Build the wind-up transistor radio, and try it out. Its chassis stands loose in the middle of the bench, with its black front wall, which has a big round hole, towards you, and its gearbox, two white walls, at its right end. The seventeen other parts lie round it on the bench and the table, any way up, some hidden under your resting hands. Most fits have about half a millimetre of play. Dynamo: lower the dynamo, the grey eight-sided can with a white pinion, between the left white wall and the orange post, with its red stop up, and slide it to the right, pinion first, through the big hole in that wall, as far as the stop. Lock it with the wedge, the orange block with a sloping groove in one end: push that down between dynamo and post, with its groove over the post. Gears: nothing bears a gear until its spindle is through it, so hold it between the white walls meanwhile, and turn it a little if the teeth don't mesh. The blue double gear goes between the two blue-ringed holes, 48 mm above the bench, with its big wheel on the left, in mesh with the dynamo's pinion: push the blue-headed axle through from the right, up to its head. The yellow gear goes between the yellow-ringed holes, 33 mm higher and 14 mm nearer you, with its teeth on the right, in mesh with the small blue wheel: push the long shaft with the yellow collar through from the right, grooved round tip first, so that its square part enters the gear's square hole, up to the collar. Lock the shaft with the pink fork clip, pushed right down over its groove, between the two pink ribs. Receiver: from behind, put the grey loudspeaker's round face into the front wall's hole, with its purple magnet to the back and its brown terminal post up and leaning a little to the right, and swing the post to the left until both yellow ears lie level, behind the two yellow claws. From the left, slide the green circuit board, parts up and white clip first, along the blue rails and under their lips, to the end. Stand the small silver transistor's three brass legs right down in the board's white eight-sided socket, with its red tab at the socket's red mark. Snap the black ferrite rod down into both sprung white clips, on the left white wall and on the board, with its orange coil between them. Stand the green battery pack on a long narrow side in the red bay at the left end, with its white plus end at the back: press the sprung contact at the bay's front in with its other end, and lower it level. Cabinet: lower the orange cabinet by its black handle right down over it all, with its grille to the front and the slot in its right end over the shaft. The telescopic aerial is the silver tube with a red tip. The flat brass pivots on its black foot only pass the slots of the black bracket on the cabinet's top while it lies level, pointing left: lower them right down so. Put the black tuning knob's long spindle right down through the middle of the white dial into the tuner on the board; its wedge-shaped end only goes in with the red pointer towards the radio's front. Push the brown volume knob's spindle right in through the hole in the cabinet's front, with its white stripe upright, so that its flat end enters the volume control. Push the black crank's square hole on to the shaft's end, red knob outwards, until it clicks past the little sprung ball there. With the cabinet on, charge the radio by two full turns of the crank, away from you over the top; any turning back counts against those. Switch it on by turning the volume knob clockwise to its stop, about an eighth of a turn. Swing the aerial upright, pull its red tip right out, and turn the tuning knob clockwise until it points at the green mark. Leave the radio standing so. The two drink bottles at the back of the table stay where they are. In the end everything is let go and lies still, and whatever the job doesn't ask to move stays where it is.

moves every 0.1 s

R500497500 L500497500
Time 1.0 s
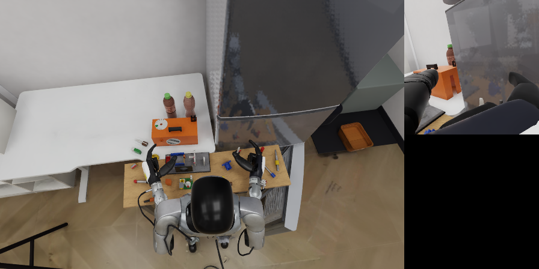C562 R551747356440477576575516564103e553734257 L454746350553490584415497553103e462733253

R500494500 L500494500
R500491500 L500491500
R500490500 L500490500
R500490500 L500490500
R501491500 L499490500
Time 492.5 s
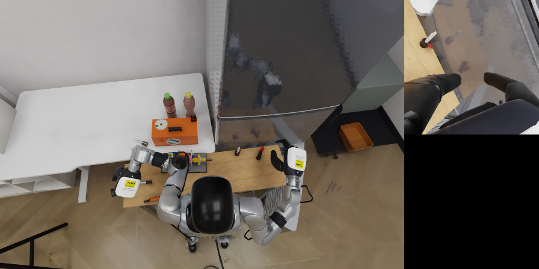C562 R584725348461552576532430564033e560733260 L402742314423562513499519402031e475710321

L515499529505508491500e508474509
L516500526504508490500
L511496523503507494500
L511498525504509492500
L512500528505511490500
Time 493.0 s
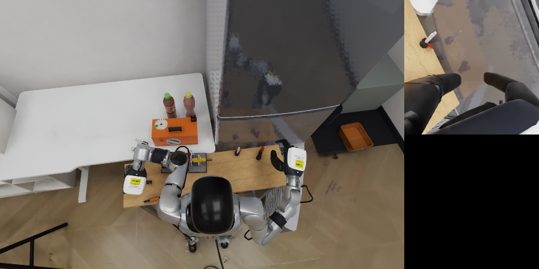C562 R584725348461552576532430564033e560733260 L411751319439577520500525403031e476703324

L507495527505510494500
L507497526506511493500e497485504
L507500526506513491500e493487503
L504506521504515487500
L499508517503515488500
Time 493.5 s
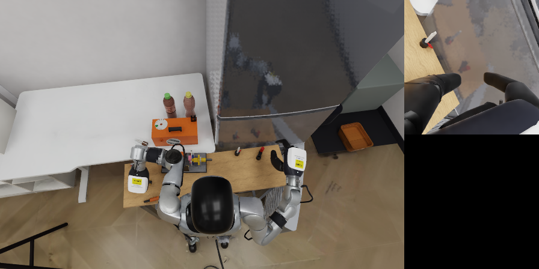C562 R584725348461552576532430564033e560733260 L418760325461587532496533406031e472701324

L494500515502513494500
L495494511501509499500
L494491505499505503500
L493492500498502504500
L492491500498502504500
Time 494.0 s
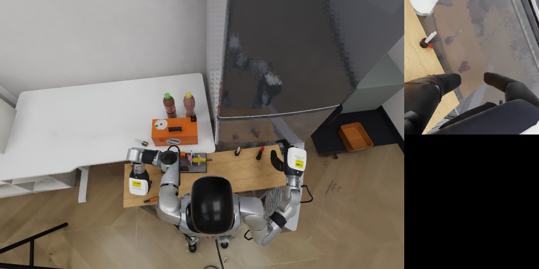C562 R584725348461552576532430564033e560733260 L421765324473590534496534406031e468703324

L491490502499502504500e501489503
L490489502499502505500e501487503
L488488501498503505500
L488489502498503505500
L488488504499503505500
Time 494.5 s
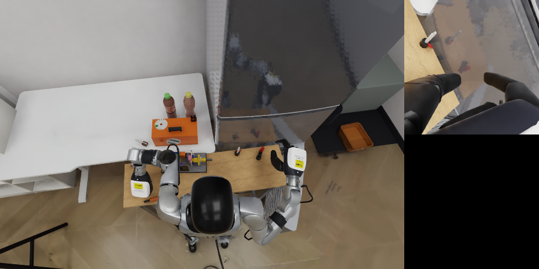C562 R584725348461552576532430564033e560733260 L423768322475592532500533405031e468702324

L486486506500504506500
L484483507500504507500e501490502
L483482508500504508500e502489503
L483483507499504508500
L483483508500505507500
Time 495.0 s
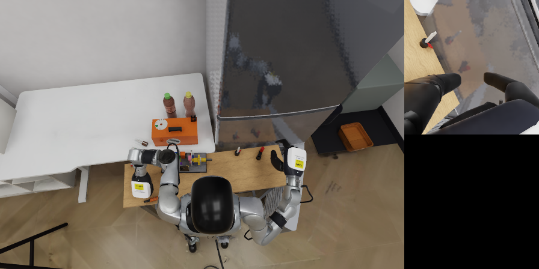C562 R584725348461552576532430564033e560733260 L424769321475592531500532405031e468701324

L483483510501505507500
L484484508501504507500
L488488505500502505500
L493493503500501503500
L497497501
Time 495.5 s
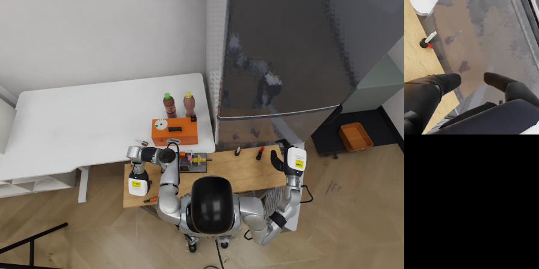C562 R584725348461552576532430564033e560733260 L421765323472590532495532406031e468699325

L498499499
hold
hold
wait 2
L500507500
L499512501
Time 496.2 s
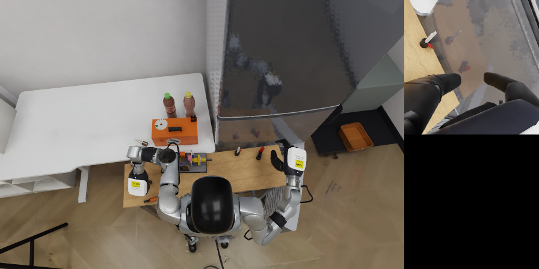C562 R584725348461552576532430564033e560733260 L420765323471590532495532405032e468699325

L500515502
L500514505
L501512504e496497500
L501511504e496496500
L501508501
